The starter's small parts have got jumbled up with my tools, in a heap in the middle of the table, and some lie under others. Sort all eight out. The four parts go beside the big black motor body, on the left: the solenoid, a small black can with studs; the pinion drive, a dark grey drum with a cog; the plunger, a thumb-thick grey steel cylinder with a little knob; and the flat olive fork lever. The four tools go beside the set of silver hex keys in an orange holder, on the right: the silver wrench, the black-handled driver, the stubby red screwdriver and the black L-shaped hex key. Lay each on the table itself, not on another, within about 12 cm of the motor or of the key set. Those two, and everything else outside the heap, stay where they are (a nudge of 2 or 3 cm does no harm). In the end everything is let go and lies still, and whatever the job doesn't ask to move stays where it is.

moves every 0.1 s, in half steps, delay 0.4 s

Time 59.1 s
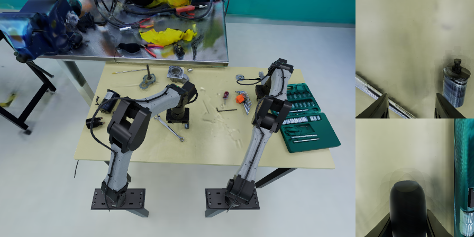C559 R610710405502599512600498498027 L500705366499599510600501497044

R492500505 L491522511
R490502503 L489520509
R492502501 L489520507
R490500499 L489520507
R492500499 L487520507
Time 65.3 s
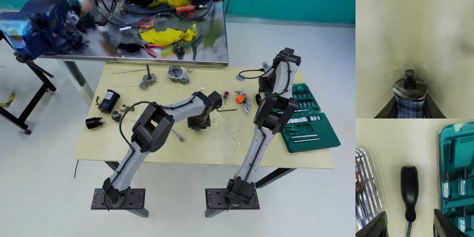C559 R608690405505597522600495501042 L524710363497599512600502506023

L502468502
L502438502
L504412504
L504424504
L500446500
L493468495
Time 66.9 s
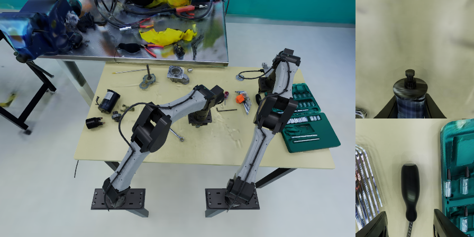C559 R608691405504598522600495501042 L524700363496599512600503506023

L500506498
L500506498
L500506498
L500506498
L500506498
L500506498
L500506498
L498506498
L498506498
L498506496
L498504496
L498504498
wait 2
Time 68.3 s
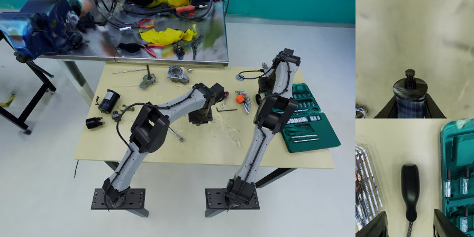C559 R608691405504598522600495501042 L524698364498599513600502506023

R458500486498492498500 L462500518
R417498473496484498500 L422500538498500500490
R371486461495474494500 L376494561498498498490
R347452480505468491500 L356480582499498494490
R340442487511464489500 L354474586501502492490
R343450480509466491500 L364476583501506492490
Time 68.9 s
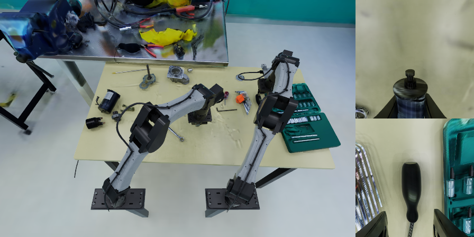C559 R604697399502599514600497503042 L519701364495599511600504507023

R348468468503470494496 L369484574499510492490
R349476464499472494500 L367490570497510492490
R347480462499472494500 L365490571497510492490
R345478458500472496500 L363488575499510492490
R344476454498472496500 L366490581499510494490
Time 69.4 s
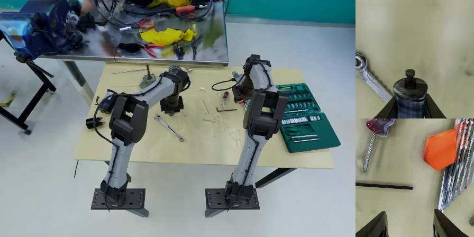C559 R570692391501599511596496527041 L486699381494599509599505516023

R346474452498472498500 L365506577493512495490
R348476448494474499500 L374526564489512495490
R347478442492474499500 L381536553487512495490
R351478443492474499494 L415552533487512495490
R354480449492474501494 L444564522489514495490
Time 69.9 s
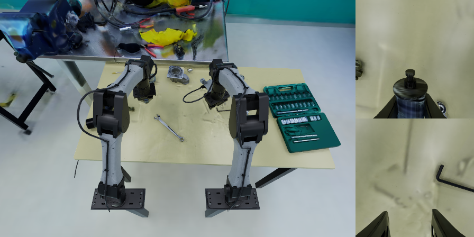C559 R536692383501600507587496549039 L454694398495599512598503519023

R364498452490478499500 L481568506491514493490
R376518451486482497500 L503564506495512492490
R399544454486490497500 L513552505497510492490
R413558459490496499500 L513548507499506492490
R445572472492502499500 L511538509499506494490
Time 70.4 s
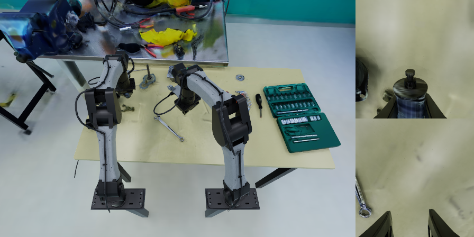C559 R506688373499600506575496566033 L434701406494600508598504519023

R465582488 L511532507499504494490
R483584496 L511528505499504494490
R488580501 L510526503497504494490
R486560503 L510526503497504492490
R486546505 L510522503497504494490
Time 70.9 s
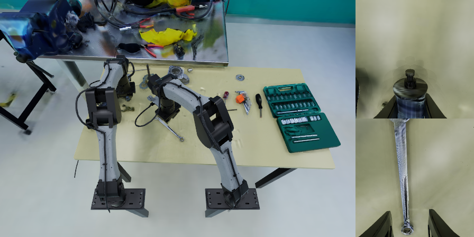C559 R488698365501600501570498571033 L433706406495600507599504516023

R488532503 L508520503497504494490
R490528499 L507512505
R492524497 L505502506
R493520495 L503498506
R495518492
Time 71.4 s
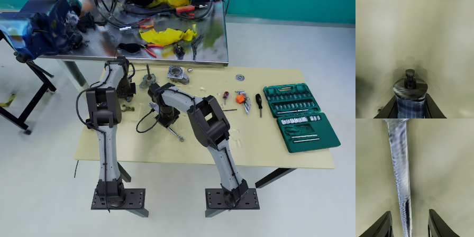C559 R488708366501600501571498570033 L434709405496600505599503515023

R495516492
R497516492
R497516492
R497514492
R497508494
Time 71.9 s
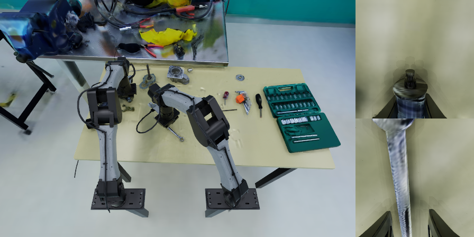C559 R487709366501600502571498570033 L435709406498600506599501514023

R496502496
R498500498
hold
hold
hold
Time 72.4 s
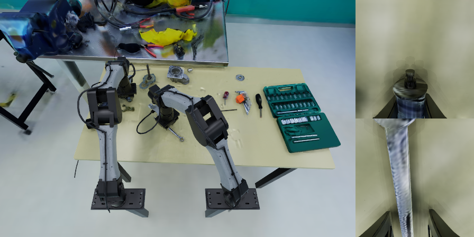C559 R487710366501600500571499570033 L435709407498600506599501514023

R500500500500500500466 L500500498500500500515
R500500500500500500466 L500500498500500500515
R500500500500500500487 L500500498500500500513
R500500500500500500490
R500500500500500500490
R500500500500500500490
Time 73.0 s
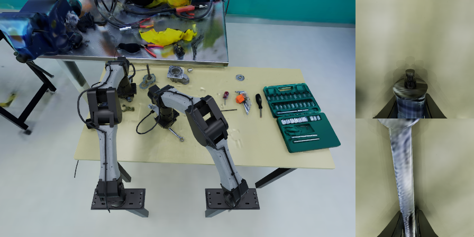C559 R487711365501600500571500570011 L435709407498600506599501514036

R500484500 L500468496
R500470500 L499436494
R500440500 L502394496504500500500
R500412500 L502370496506500501500
R498420502 L501404488
R500440500 L500440482
R506458495 L501484476492500501500
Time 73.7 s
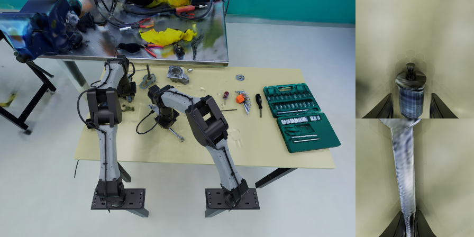C559 R487710365501600499571500570011 L435705407498600507599501514036

R504460498 L500494480494500501500
R498462502504500504490 L501494490
R496462504506500503490 L501492494
R496464504507500505490 L500484500
R496466504507500505490 L500480502
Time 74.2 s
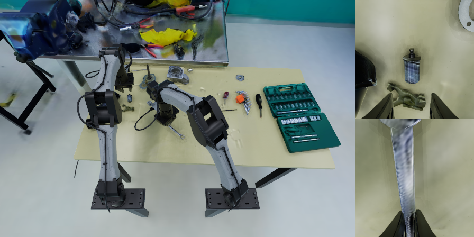C559 R487704365503600497571500570011 L435692407498600509599501514036

R496474504506500503490 L500482502
R498488502 L500488502
hold
R500508500 L500504502
R502506500 L502506502
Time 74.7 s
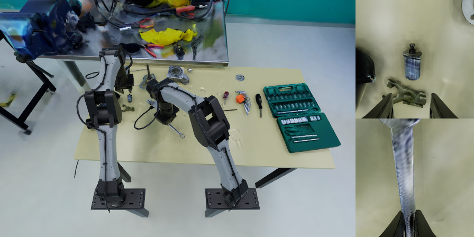C559 R487700365501600499571500570011 L435692406498600508599501514036

R502506500 L502506502
R502506500 L500504502
R500506500 L500504502
R500506500
R500506500
R500506500
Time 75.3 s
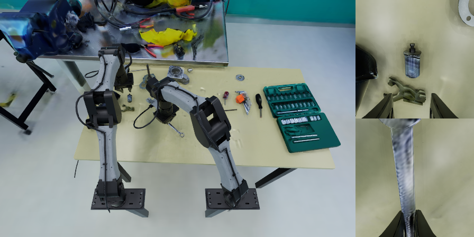C559 R487699365500600500571500570011 L435690406498600509599501514036

R500506500
R500506500
R500506500
R500506500
R500506500
R500506500
R541504504498494500490
R579502508498490500490
R626496511500482500490
R652472526505476506490
R656458534511468509490
R652460534511462509490
R650472526509456505490
R649480522506454503490
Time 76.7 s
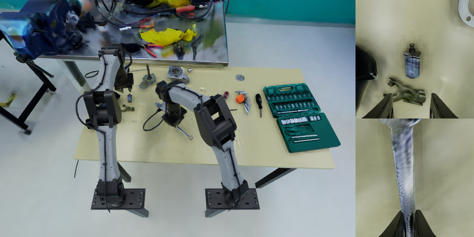C559 R504703364504600494569502572011 L435690406498600509599501514036

R653482518506454503490
R655480518506454503490
R657478516506452503490
R655478516506452501490
R652480514504452502490
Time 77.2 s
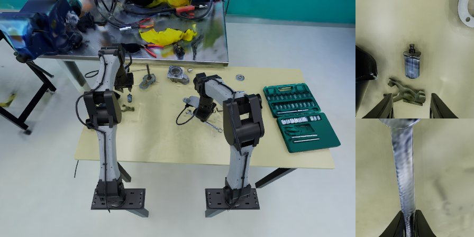C559 R536700369500600497557502582011 L435690406498600509599501514036

R649480518504452502490
R636500516502458502490
R621526505496464500490
R578554494492472503490
R546564497494478503490
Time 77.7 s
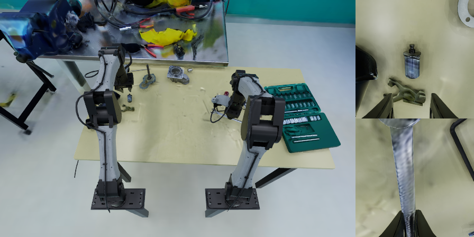C559 R565698372499600501543500590011 L435690406498600509599501514036

R519556504498484502490
R506550501498488502490
R506540497498494502490
R504534496
R503524494
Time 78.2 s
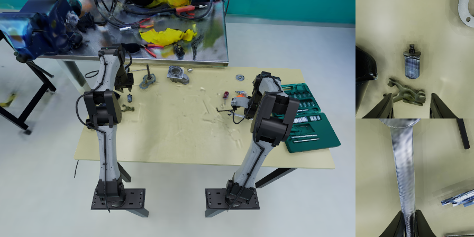C559 R585703374499600501530500595011 L435690406498600509599501514036

R501518492
R501514492
R501514490496496502490
R501514488494496503490
R503512488494496503490
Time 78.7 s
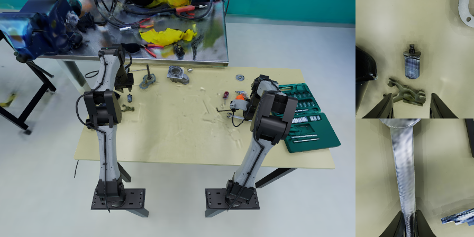C559 R586708375500600502528498596011 L435690406498600509599501514036

R501510490494498503490
R499506492
R499502492
R499502494
R499502494
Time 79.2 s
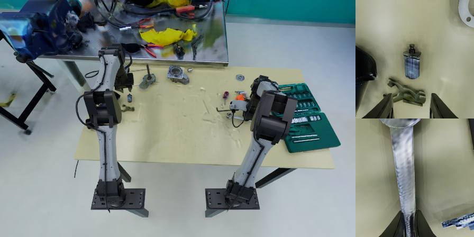C559 R586710375499600501526499596011 L435690406498600509599501514036

R499502494
R500502496
hold
hold
R498500498500500502516
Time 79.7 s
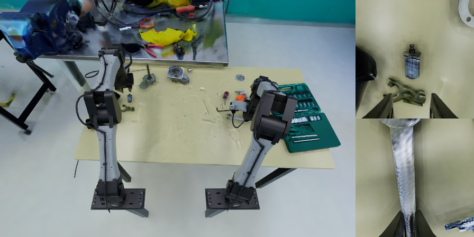C559 R586710374499600501526500597011 L435690406498600509599501514036

R498500498500500502516
R498500500500500500514
hold
R500498504
R500498504
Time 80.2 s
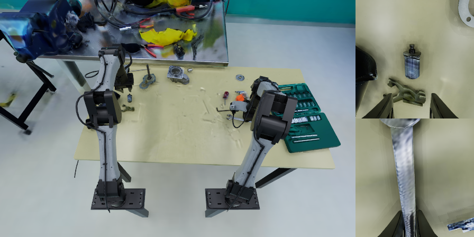C559 R586710373498600499526501597025 L435690406498600509599501514036

R500472504
R500446504
R502410504
R503382506
R502364500
R499354494
R497390486
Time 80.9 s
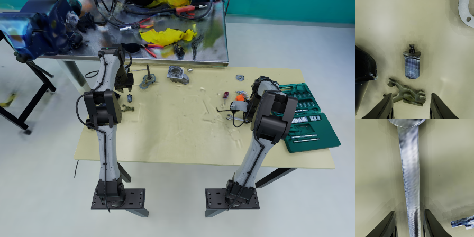C559 R586707374498600498526502596026 L435690406498600509599501514036

R494430483
R494464479
R497474486
R500474496
R500474498
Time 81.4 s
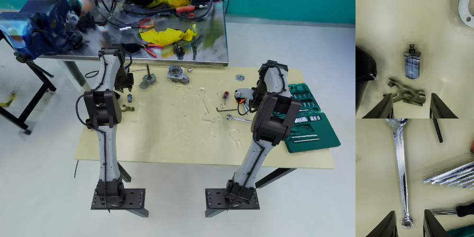C559 R586689376498600500526501596026 L435690406498600509599501514036

R502474500506500497500
R502476502506500497500
R502484502
R502494504
hold
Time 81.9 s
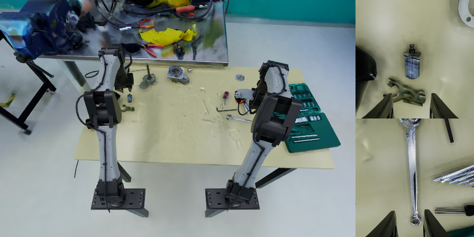C559 R586688374497600497526503596026 L435690406498600509599501514036

hold
hold
hold
hold
hold
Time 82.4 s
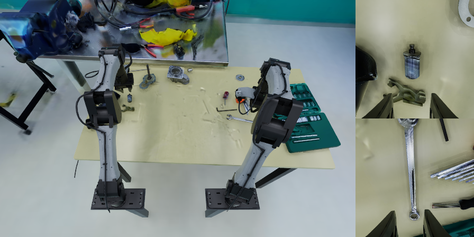C559 R586685374498600500526500596026 L435690406498600509599501514036

hold
hold
hold
hold
hold
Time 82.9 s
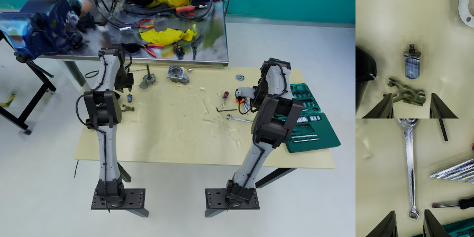C559 R586685374498600500526500596026 L435690406498600509599501514036

hold
hold
hold
hold
hold
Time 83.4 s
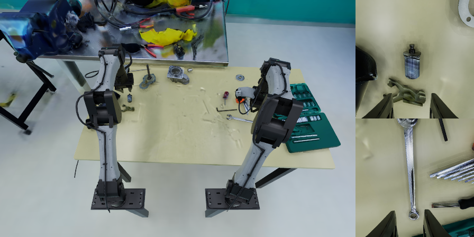C559 R586685374498600500526500596026 L435690406498600509599501514036

done
